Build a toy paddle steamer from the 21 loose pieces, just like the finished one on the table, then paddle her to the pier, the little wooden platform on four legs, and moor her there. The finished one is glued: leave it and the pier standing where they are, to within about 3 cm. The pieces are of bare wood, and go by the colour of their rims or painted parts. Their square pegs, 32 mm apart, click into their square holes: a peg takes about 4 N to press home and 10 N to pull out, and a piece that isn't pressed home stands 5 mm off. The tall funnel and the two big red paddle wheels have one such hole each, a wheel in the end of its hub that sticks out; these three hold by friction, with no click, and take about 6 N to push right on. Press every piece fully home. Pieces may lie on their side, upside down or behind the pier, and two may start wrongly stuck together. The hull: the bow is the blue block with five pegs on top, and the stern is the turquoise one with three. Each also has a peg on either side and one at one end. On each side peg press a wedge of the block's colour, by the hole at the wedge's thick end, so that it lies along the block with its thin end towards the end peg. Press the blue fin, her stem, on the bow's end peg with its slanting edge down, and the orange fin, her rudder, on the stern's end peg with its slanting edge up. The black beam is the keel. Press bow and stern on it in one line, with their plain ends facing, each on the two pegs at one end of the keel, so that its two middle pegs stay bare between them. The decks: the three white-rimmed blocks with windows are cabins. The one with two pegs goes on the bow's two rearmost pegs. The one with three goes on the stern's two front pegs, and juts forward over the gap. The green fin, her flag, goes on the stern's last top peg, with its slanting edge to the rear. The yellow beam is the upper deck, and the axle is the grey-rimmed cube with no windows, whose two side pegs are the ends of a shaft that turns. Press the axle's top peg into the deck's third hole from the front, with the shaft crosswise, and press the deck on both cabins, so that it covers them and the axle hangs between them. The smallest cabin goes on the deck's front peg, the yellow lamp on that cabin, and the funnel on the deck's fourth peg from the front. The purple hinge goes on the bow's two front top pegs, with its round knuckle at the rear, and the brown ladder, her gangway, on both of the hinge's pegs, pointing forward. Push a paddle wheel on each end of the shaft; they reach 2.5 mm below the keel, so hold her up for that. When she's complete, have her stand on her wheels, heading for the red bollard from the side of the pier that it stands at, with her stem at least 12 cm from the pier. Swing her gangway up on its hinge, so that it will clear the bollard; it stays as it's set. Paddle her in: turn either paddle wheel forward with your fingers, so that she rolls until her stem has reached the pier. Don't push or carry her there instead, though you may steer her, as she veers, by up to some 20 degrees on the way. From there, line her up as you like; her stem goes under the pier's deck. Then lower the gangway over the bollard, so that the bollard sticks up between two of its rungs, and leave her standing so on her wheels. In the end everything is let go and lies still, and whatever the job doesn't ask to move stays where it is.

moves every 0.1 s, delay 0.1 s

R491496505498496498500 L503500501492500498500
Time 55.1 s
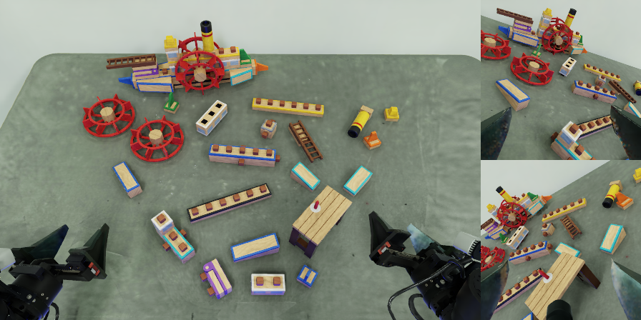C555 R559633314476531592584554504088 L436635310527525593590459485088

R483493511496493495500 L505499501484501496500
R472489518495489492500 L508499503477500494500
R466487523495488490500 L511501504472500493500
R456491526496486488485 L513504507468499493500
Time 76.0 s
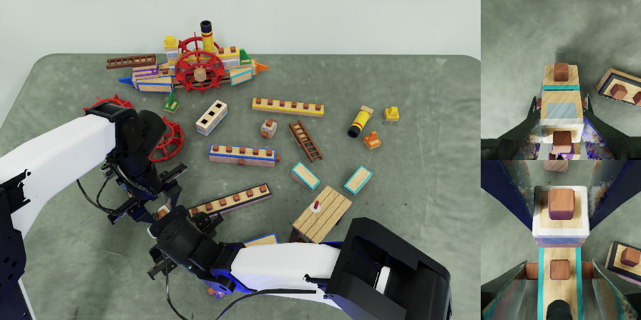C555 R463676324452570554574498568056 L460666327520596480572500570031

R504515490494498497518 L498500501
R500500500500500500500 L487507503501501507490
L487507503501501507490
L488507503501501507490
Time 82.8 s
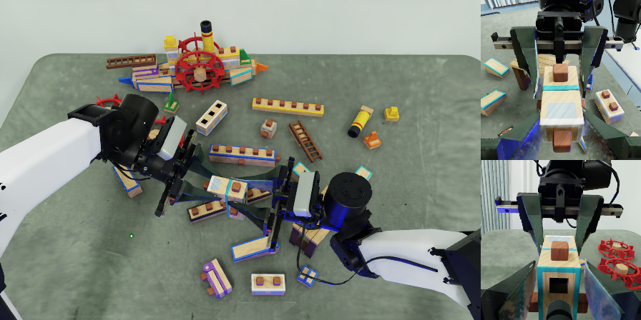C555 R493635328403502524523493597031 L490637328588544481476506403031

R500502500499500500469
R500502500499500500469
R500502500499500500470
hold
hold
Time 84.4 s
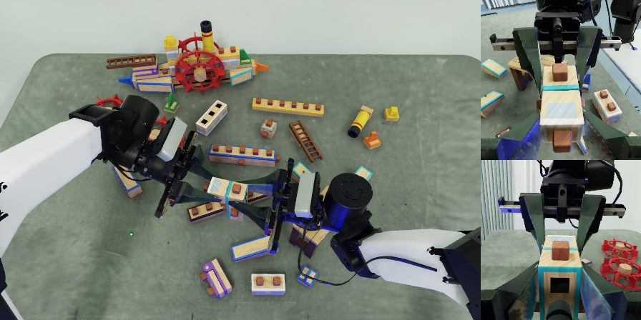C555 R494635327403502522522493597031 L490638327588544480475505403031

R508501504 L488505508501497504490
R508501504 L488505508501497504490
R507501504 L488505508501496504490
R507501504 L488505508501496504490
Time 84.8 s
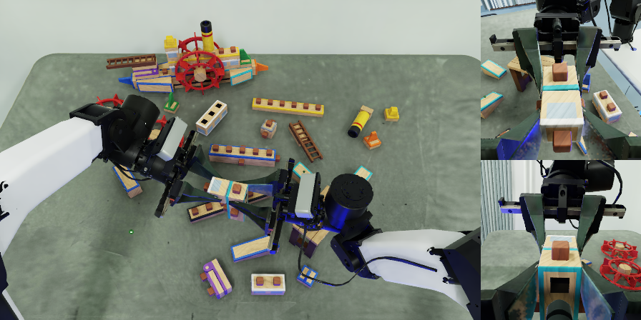C555 R494635327403502522522493597031 L490638327588543479474505403031

R507501504 L488505508501496504490
R507501504 L488505508501496504490
R507501504 L488505508501496504490
R507501504 L488505508501496504490
R507501504 L488505509502496504490
R507501505 L488505509502496504490
R507500505 L488505509502496504490
R507500505 L488505509502496504490
R507501505 L488505509501496505490
R507501504 L488505509501496505490
R507501506499503500490 L487508510502495506490
R506502507499504499490 L486510512502494508490
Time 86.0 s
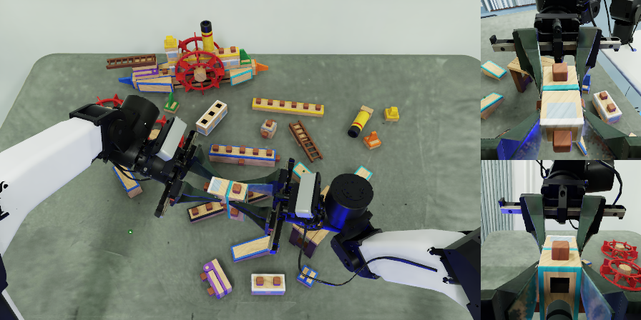C555 R494635327402502522522493597031 L490637327588543479475505403031

R506502506499503499490 L486510512502494508490
R506502507500504499490 L486510512501495506490
R507502506500504500490 L487509512501495505490
R507501506500504500490 L486509512502493506490
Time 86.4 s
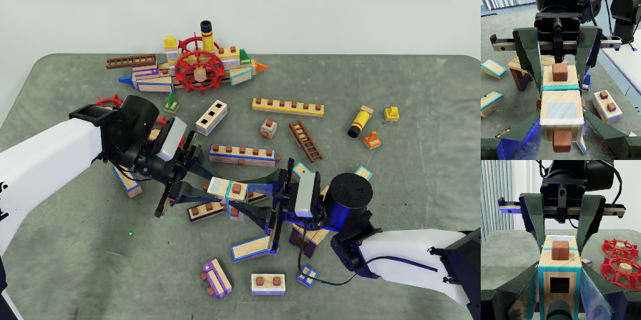C555 R494635327403502522522494597031 L490638327588543479475505403031

R507501506500503500490 L485509513504491508490
R507501507500503500490 L484510513503493510490
R507501507500503500490 L484510513501496512490
R501497502 L494506505501501505490
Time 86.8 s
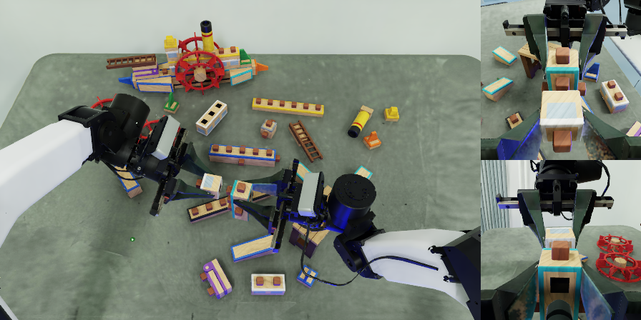C555 R496637329403503526525495597031 L486639331586549486481505402031

R500497500 L496506502502503501490
R500498500 L497505503502500501490
R500498500 L497503503500498501490
L498501503
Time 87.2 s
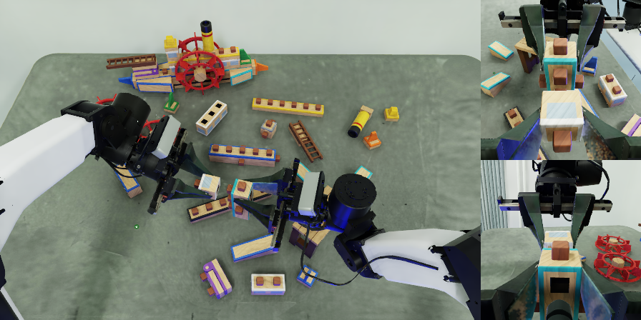C555 R496636329403503526526495597031 L485641331585550484479505402031

L498501503
L498501503
L498501503
L498501503
L498501502
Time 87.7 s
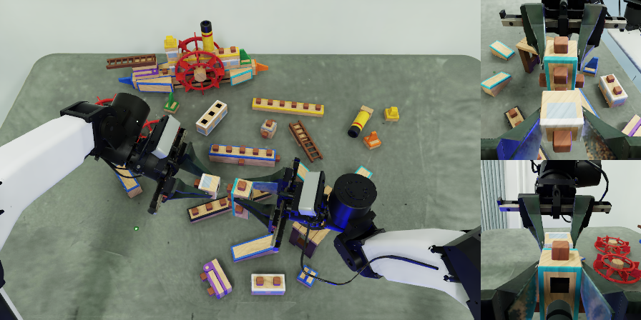C555 R496636329403503526525494597031 L485640331585550485480505402031

L498501501
L499502501
hold
hold
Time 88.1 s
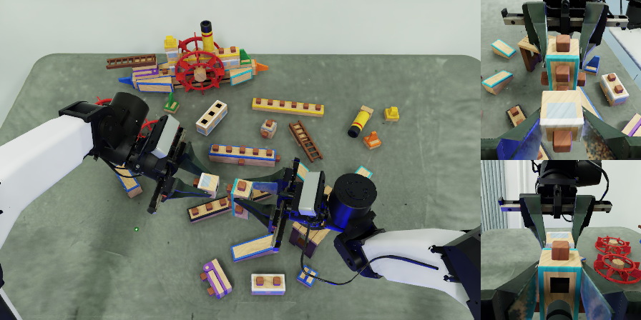C555 R496636329403503525525494597031 L485641332585551486480505402031

hold
hold
L488507501503500504490
L475514503505500509490
L464530501510501520490
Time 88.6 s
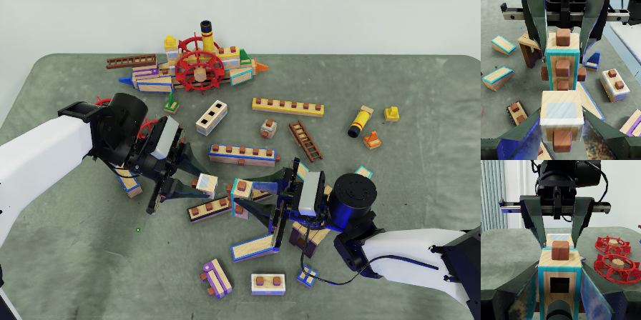C555 R496636329403503525525494597031 L481643332583555488481507402031

L460542499514502528490
L454548498516504535490
L448548502517505539490
L441540503517506541490
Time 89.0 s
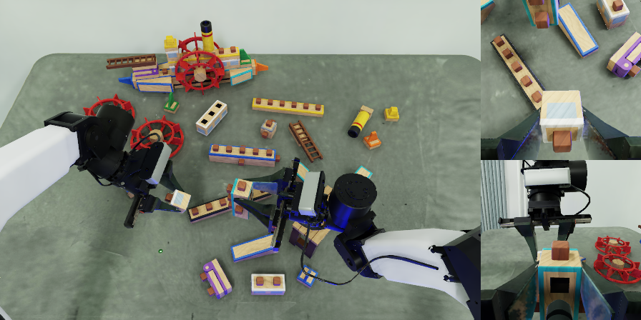C555 R496636329403503525525494597031 L463660331553585497474513404031

L437534503517506541490
L434523502516507541490
L433516501514507542490
L436506501512506540490
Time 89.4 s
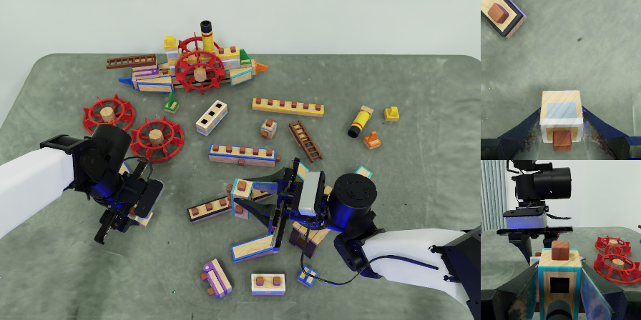C555 R496636329403503525525494597031 L439670331503599512460512409031

L439501500510505539490
L453501500507504530490
L467504500505504522490
L483509501503503512490
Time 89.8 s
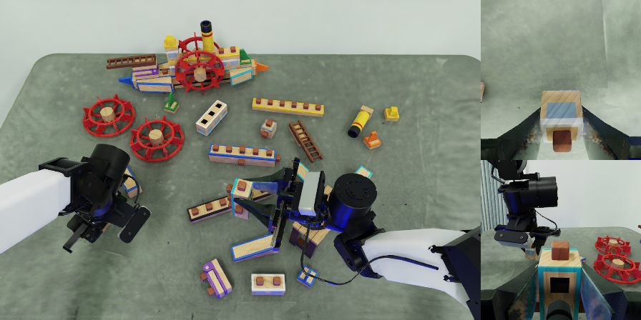C555 R496636329403503525525494597031 L421672329465591521452502412031

L492513502502502506490
L498513502501501503490
L499511501
L500506501
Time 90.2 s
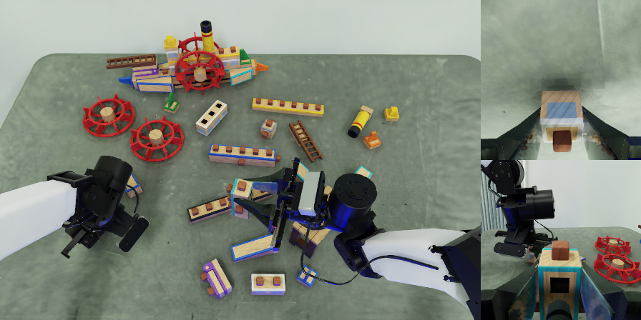C555 R496636329403503525525494597031 L419677330461589523451501413031

L500502501
hold
hold
hold
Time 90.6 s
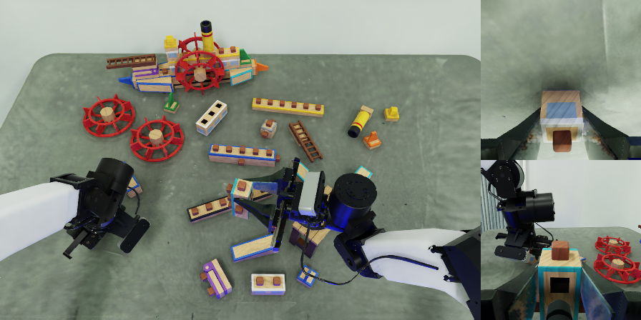C555 R496636329403503525525494597031 L419678330460589523451501413031

L500500500500501500526
L500500500500501500527
L500500500500501500522
L500499500500500500505
